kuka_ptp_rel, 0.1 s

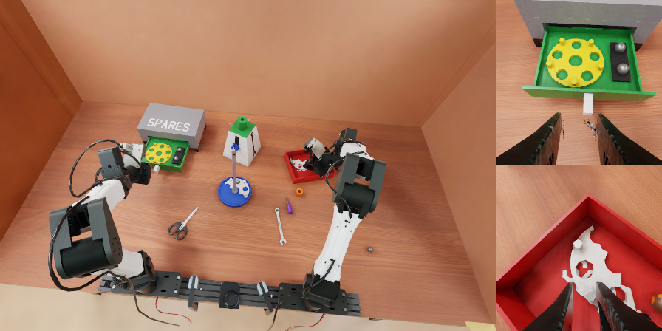R joints -12 132 94 -41 -39 -68, 480 -249 42, 29 57 -76, 86 -50 -5, 21. L joints 21 82 38 -1 19 17, 359 339 117, 75 -4 -66, -5 -100 0, 30. Camera -132 -47 920, 55 3 -83, 9 -100 2

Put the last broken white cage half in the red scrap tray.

R: PTP_REL {A1 0.74, A2 -2.11, A3 1.07, A4 -2.92, A5 -0.05, A6 0.33}
R: GRIP(21.1)
L: GRIP(29.7)
